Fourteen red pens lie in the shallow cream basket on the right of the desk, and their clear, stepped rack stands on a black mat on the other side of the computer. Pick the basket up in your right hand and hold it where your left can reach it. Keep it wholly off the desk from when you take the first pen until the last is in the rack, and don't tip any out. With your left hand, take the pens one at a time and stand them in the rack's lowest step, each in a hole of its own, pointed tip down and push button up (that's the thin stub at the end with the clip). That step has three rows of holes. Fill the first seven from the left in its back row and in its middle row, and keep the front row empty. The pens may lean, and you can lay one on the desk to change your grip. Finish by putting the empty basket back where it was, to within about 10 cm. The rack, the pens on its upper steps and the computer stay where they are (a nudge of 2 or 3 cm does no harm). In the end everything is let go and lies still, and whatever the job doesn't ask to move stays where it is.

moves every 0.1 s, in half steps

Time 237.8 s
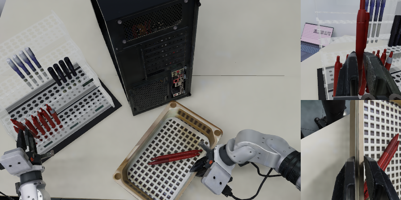C564 R509702292436576486430451553009e569654268 L403678317472492596596494528009e415650252

L490506503510500505492
L488502505506498504492
L488504505
L490512505
L490514505e500520492
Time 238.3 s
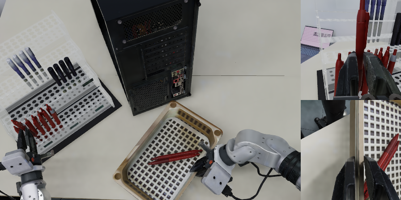C564 R509702292436576486430451553009e569654268 L401680317472489595596495528009e416654254

L492512502e499522488
L496510506
L507500512506504500492
L502508506
L498514502
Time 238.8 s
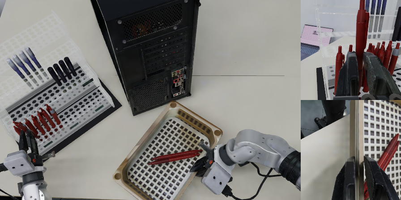C564 R509702292436576486430451553009e569654268 L401683318473489596596495527009e416658252

L496512502
L496512500
L496514500e501524486
L496512500e501524484
L500504508
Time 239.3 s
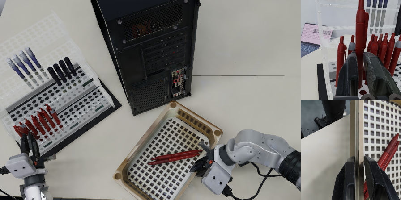C564 R509702292436576486430451553009e569654268 L401687317472489595596495527009e416661250

L501510512498500502492
L500508506
L500512506496500502492
L502514506494500502492
L502512506
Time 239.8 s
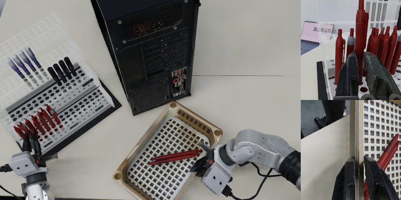C564 R509702292436576486430451553009e569654268 L401690319472491596596497528009e416663250

L502514506494500502492
L502516506492500500492
L502514506492500500492e500506492
L502516504492500500492e500506492
L500510506496500502492
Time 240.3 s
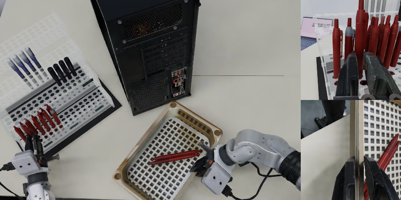C564 R509702292436576486430451553009e569654268 L401693319473497596596500527009e416663250

L500512506496500500492
L500512504
L500512504498500500492
L498510504
L498506504
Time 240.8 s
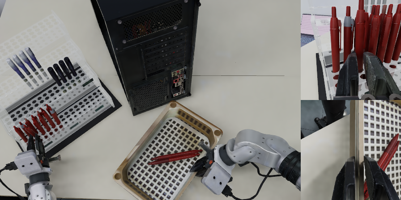C564 R509702292436576486430451553009e569654268 L401696319472499596596501528009e417665250

hold
hold
hold
hold
hold
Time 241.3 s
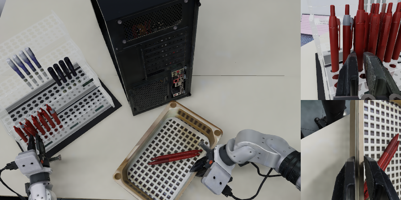C564 R509702292436576486430451553009e569654268 L401696320473499596596501527009e417665250

hold
hold
hold
R500500500500496500493 L500498500500500500514
R500500498500492500493 L500500500500500500509
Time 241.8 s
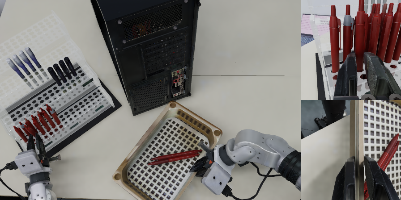C564 R509702292436576485430451552009e569654269 L401696320472499596596501528014e417665250

R500500498502486500493 L525496482496508500506
R500500498502482498493 L550492465492516502500
R500500496502478498493 L591494485482538503500
R500500498500476498493 L619502515474554504500
R500500498500476500493 L632510536464560506500
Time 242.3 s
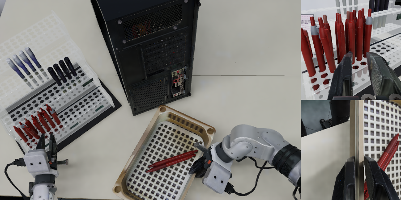C564 R508702291440576476422452540009e566655272 L415693320493508599600506507018e415657250

R498498498500476500493 L639514540458564508500
R498498498500476500493 L636516532455562511500
R498498498500476500493 L634518524451560513500
R496498498500476500493 L631508512451558515500
R498498498500478500493 L628504504449556515500
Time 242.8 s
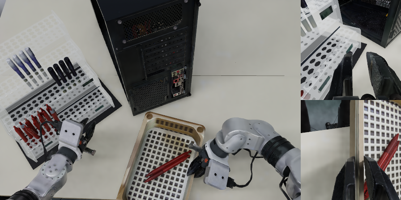C564 R507702290446576465416452524009e560657277 L444693328535539585590509458018e416647254

R498498498500484500493 L621502487447554515500
R500498500500488500493 L617498475445552517500
R498498502500494500493 L612492463445550519500
L601492454443548523500
L587494449444542527500
